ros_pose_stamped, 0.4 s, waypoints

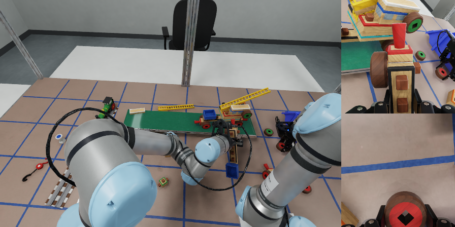R 460 -548 41, 0 0 -100, 99 -11 0, 52. L 380 -214 198, 59 -55 -60, -37 -84 41, 32. Camera -110 57 897, 67 3 -74, 6 -100 1
right_pose: {position: {x: 0.4597, y: -0.5475, z: 0.0414}, orientation: {x: 0.745, y: 0.667, z: 0.000, w: 0.001}}
right_gripper: {position: 0.0519}
left_pose: {position: {x: 0.3797, y: -0.2142, z: 0.1976}, orientation: {x: 0.888, y: -0.097, z: 0.359, w: 0.270}}
left_gripper: {position: 0.0319}

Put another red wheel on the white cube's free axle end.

right_pose: {position: {x: 0.4599, y: -0.5476, z: 0.0413}, orientation: {x: 0.745, y: 0.667, z: 0.000, w: 0.002}}
right_gripper: {position: 0.0113}
left_pose: {position: {x: 0.3491, y: -0.2154, z: 0.1615}, orientation: {x: 0.918, y: -0.029, z: 0.305, w: 0.251}}
left_gripper: {position: 0.0000}
